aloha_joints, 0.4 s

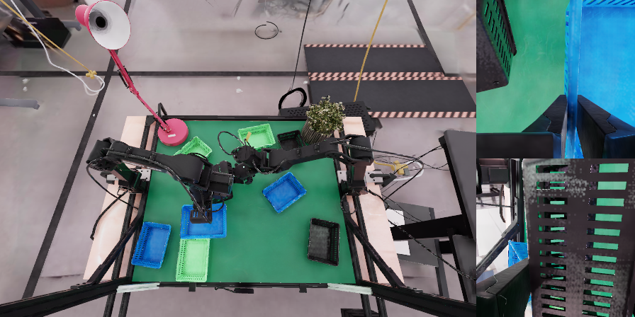R joints -4 114 71 8 -13 81, 6 83 113, -17 81 -56, 11 -55 -83, 52. L joints -10 103 90 -75 14 -13, -107 136 173, -25 -1 -97, -97 -4 25, 5. Camera -252 8 922, 40 2 -92, 1 -100 -1
[-0.174, 1.791, 1.576, -1.309, 0.240, -0.228, 0.06, -0.078, 1.992, 1.238, 0.143, -0.232, 1.417, 0.66]

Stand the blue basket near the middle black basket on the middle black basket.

[-0.174, 1.790, 1.576, -1.309, 0.240, -0.227, 0.00, -0.081, 2.030, 1.222, 0.190, -0.233, 1.414, 0.52]
